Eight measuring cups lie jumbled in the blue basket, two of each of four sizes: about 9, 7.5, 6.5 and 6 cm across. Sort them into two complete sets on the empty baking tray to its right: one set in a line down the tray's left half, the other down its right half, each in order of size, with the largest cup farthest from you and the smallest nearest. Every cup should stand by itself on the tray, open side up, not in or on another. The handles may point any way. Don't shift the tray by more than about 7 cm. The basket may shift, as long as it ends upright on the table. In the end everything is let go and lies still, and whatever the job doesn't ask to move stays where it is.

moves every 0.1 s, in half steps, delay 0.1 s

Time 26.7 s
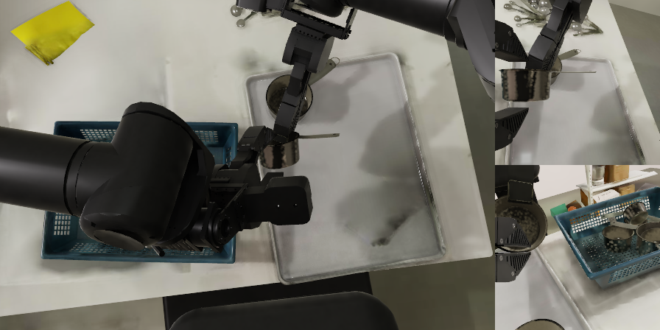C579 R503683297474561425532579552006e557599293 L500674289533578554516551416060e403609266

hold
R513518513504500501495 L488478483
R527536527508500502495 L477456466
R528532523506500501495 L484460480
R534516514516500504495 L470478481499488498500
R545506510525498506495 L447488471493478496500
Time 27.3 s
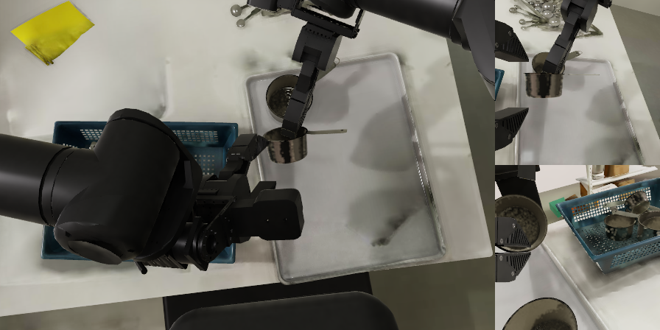C579 R507688301474563427531577555006e559600293 L497669285533578553516551416060e400605265

R539496509521500507495 L451494474495482497500
R537496509522498509495e590492482 L449506480493478496493
R547502511528496511495e605494473 L440518476489472495493
R536498506521500509495 L453516483493478496495
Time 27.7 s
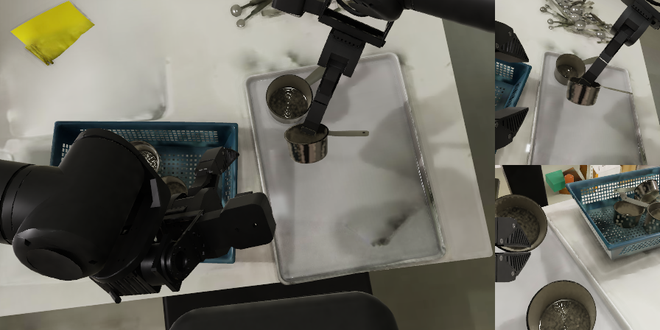C579 R517690303472575441527566570006e578597290 L485667279525580554533545417058e391604257

R536498506523500507495 L454518479491478496492
R545500510529498509495 L442520476489472495494
R539498507521498507495 L453518481490480498495
R537500507523498507495 L454518479491480496493
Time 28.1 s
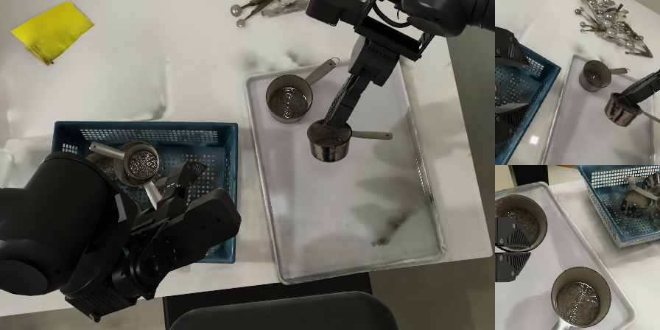C579 R526691305468583454523554581006e595595283 L475670276518583553549539422050e382606247

R547504511529498509495 L442520476489472493494
R541500507521500507495 L454518479491478496500
R539502507521498505495 L454516479491478496493
R546502513529496507495 L442520476489472495494
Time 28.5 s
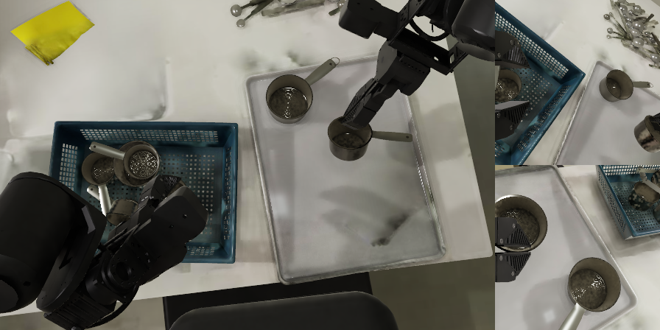C579 R534692307464588469520540589006e608596274 L465673272513585551562533429043e375608235

R539502507521500507495e556522443 L454518479491478496495
R538502505521500507495e554526436 L456516478491478496492
R545504508529498509495 L442518476489472495494
R538504505521500507495 L455516479491478496495
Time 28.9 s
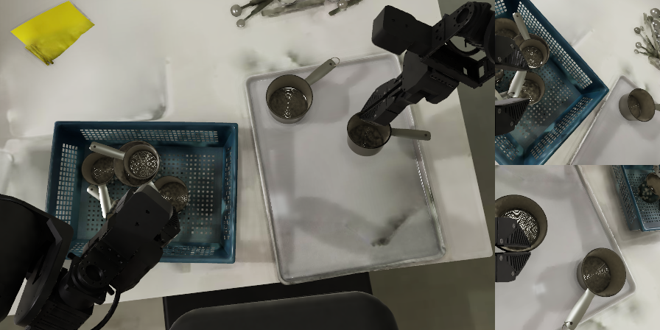C579 R543692310460591485517523596006e619599262 L454676268507588547575527440035e370609220

R536520502519500506495 L455516481493478496500
R543534510527498506495 L442520476489472495500
R539534499518500504495 L454516479491476496500
R518542494505500503495 L455516481491478496500
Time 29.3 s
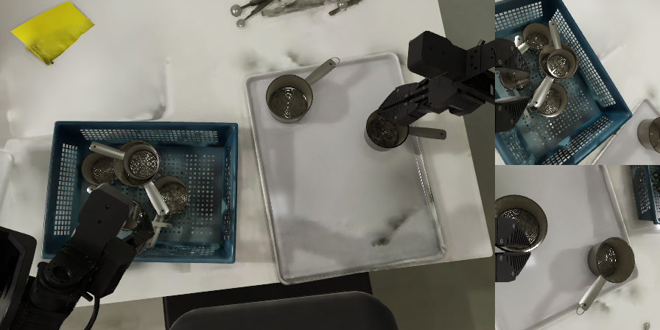C579 R551696312456590500515507599006e627603249 L443679264501590543585521452032e367608204

R506548501 L452518479491476496500
R509552496502502499495 L451516482493476496500
R505532497 L466522488493484496500
R501516496 L476526497494490499500
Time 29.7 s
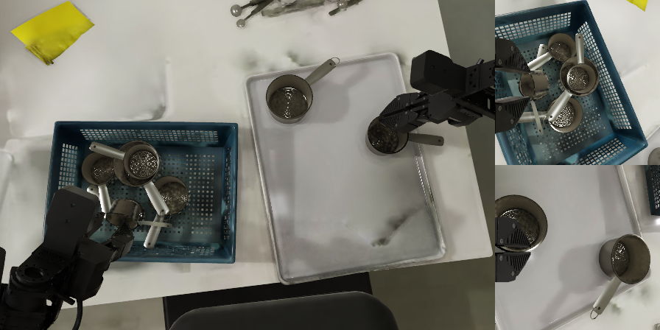C579 R553705312455589503516504599006e628605248 L435682261498593538592516465032e368607192

R501508502 L482526498496492499500
R501508502 L486520497497492497500e502490490
R501506502 L489516495497494497500
R500504500 L490514498
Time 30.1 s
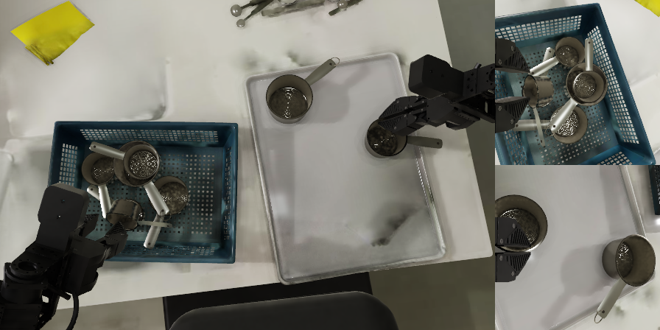C579 R553707312455589503516504599006e628605248 L431686261497593536594514470032e368607189

R500504502 L492512498498496500500
R500504502 L493512496
R500504502 L492512498498496500500
L492512498
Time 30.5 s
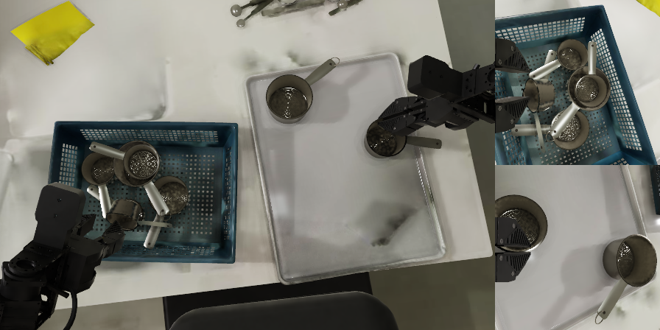C579 R553707312455589503516504599006e627606248 L430688261497594535595514472032e368606188

R500502500 L495510497498496500500
R502502500500500500515 L497506495
R502502500500500500515 L499504498
R502502500500500500512 L500502498
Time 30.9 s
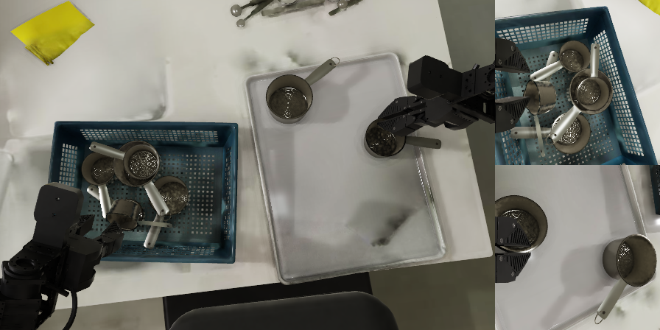C579 R553707312455589503515504599011e627606248 L429689261496594535595514473032e368606188

R500502500500498500505
hold
hold
hold
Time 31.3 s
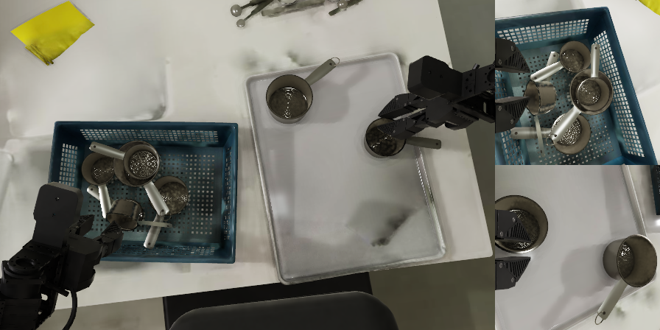C579 R553708312455589503515504599019e627606248 L429690261496594535595514474032e368606188

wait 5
R510480500 L501510504508508508500
R521462499 L501518506519514517500
R523450505 L511522498519518517495
R521448505 L512524494517518516495
R523448505 L507536506513514513500
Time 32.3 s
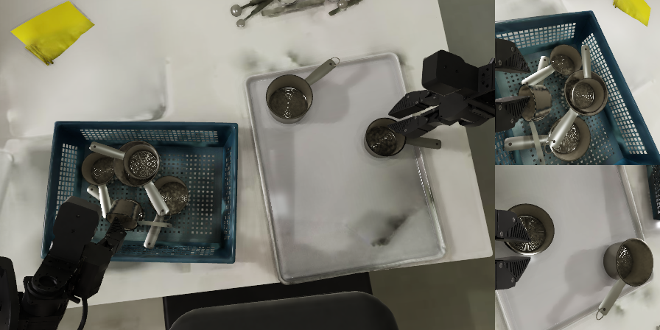C579 R557701311455589502514505599019e629605244 L428693264489587548590529467030e368607189

R523448505 L505550513508510510500
R513466505 L499546514503506505500
R503486505 L497538512
L496518507498500500472
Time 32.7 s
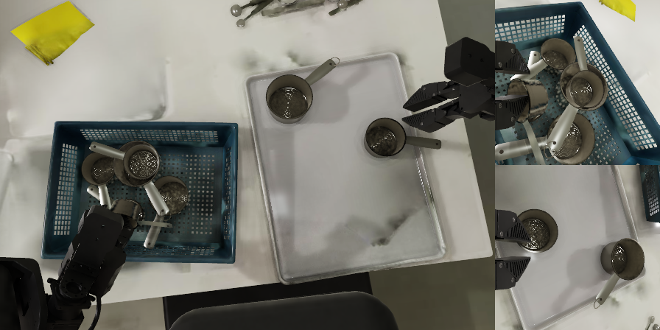C579 R560694311455589502514505599019e631605239 L429701267487583554586536464028e368610195

L498506501500500500472
L500500500500500500481
L497502497498500501488
L499502498500500502488
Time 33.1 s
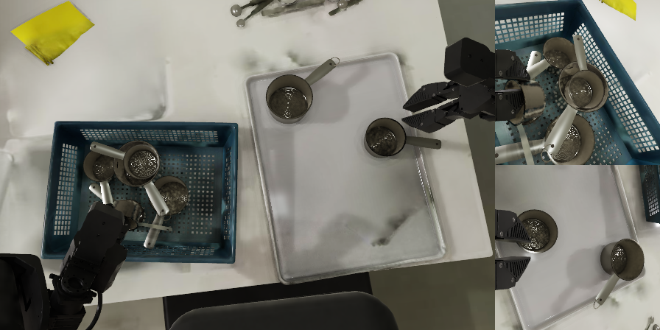C579 R560694311455589502514505599019e631605239 L429702268488583554586536464013e368611196

L498502500500500500488
L499488498
L499474498
L499448504
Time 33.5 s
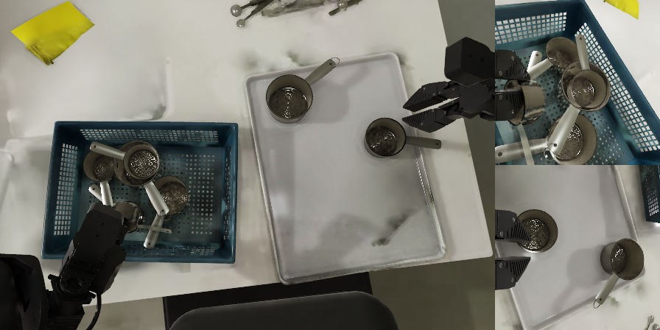C579 R560693311455589503515504599019e631605239 L428701267488584553586536463012e368611195

L498438508
L497442512
L498464510
L498470508
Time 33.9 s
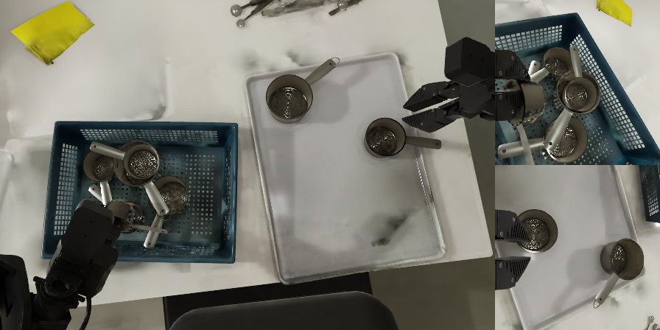C579 R560693311455589503515504599019e631605239 L428692267488584553586535463012e368608192

L499470504
L498470508
L496474507
L497478505
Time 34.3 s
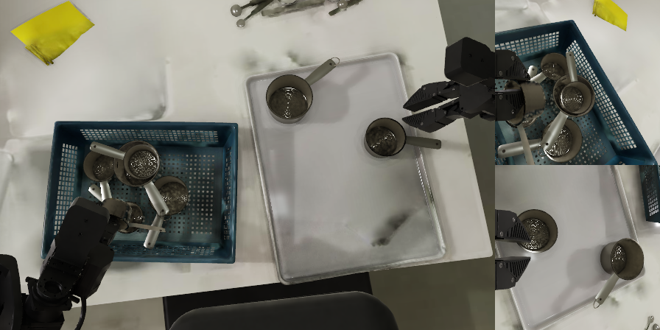C579 R560693311455589503515504599019e631605239 L429687267488584553586535463012e368607191

L499482506
L499484506
L499486504
L497484503
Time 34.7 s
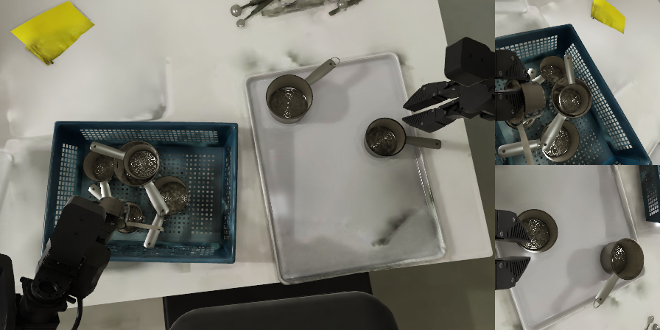C579 R560693311455589503515504599019e631605239 L429684267488584553586535463012e368607190

L497486503
L499490506
L499494504
L500496502
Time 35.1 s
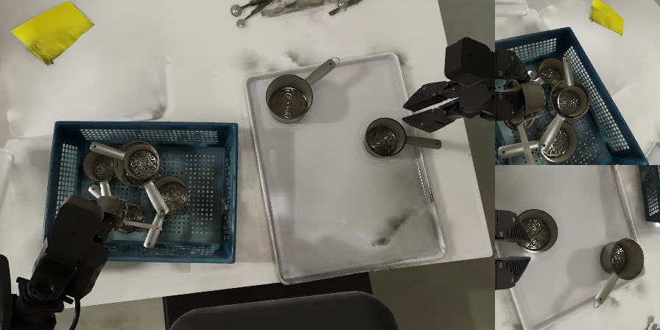C579 R560693311455589503515504599019e631605239 L428682267488584553586536464012e368606190

L500496502
L500496502
L498498501
L497498503
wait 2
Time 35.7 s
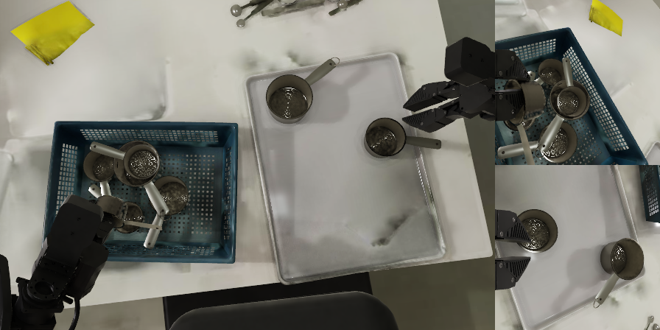C579 R560693311455589503515504599019e631605239 L428682267488584553586536464012e368607192

hold
L528492494490492498490
L557486486479484493490
L550486497485490494490
L548490497485488494490
L562490490479484491490
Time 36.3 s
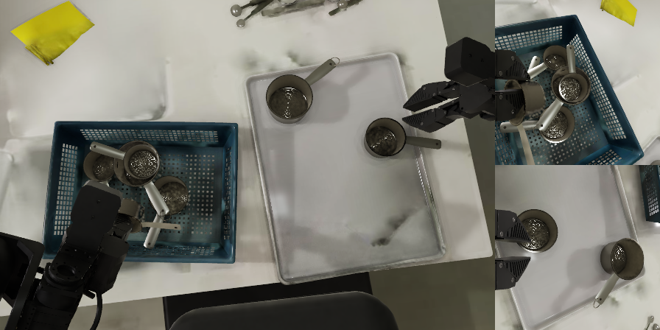C579 R560693311455589503515504599019e631605239 L437680265486590541590528468012e368609207

L551492493485490494490
L548498495485488494490
L560504487477484493490
L543504491484488496490
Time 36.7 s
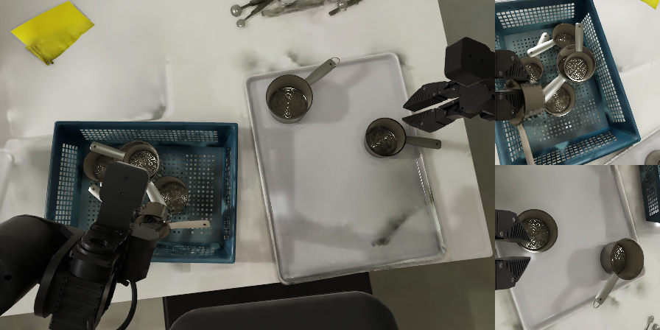C579 R560693311455589503515504599019e631605239 L448679263488595529594520473012e370611224

L545508494486488497490
L558514487479484493490
L547512490483488494490
L549512491483488494490e536476558
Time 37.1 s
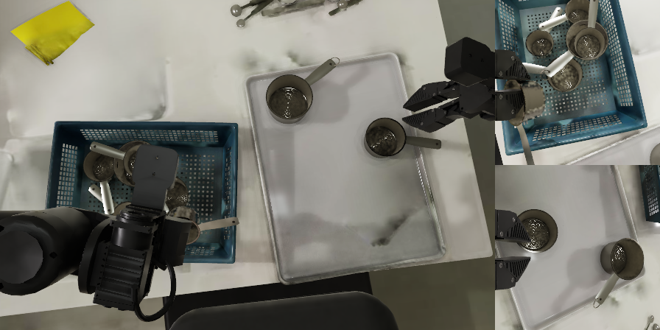C579 R560693311455589503515504599019e631605239 L460681260490599512598512482012e378608242

L562516488477484493490e548474567
L544512496484488496490
L546512494485488494490
L561516485479484493490
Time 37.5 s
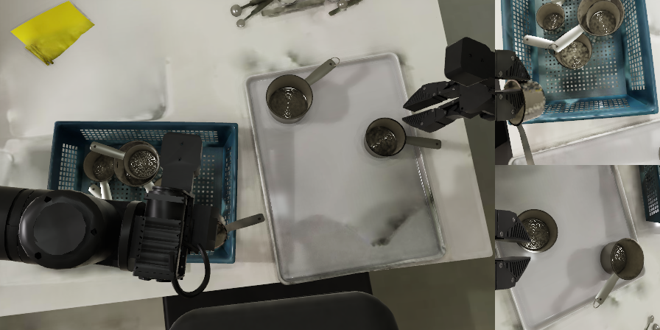C579 R560693311455589503515504599019e631605239 L471683258494600498599506491012e386605252

L549512491483488494490e537500537
L551512491483486494490e536506533
L560516491479482493490
L550514489483488492490
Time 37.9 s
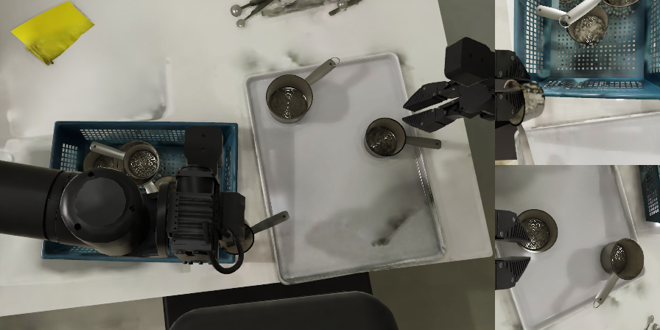C579 R560693311455589503515504599019e631605239 L482686255500599483600500501012e394608260

L549512491483488494490
L563514486477484493490
L557512486481486492490
L554512488481486492490
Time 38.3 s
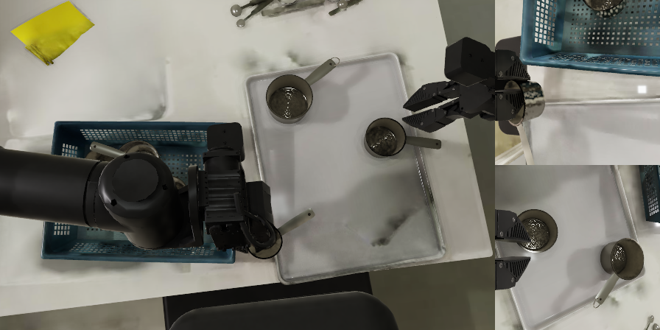C579 R560693311455589503515504599019e631605239 L493689253507595471599496511012e400621263

L565514486478482491490
L553514485481486494490
L553512485481488494490
L563514486477484493490
